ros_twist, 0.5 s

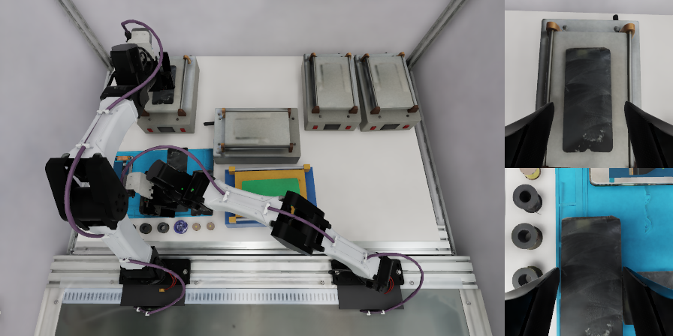R 203 310 45, -2 78 -63, 100 3 1, 68. L 561 315 166, 85 2 -53, 3 -100 2, 74. Camera 20 24 844, 34 0 -94, 0 -100 0

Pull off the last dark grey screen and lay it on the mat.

right_twist: {linear: {x: 0.000, y: 0.001, z: 0.000}, angular: {x: 0.00, y: 0.00, z: 0.00}}
right_gripper: {position: 0.062}
left_twist: {linear: {x: 0.000, y: 0.000, z: 0.000}, angular: {x: 0.00, y: 0.00, z: 0.00}}
left_gripper: {position: 0.074}
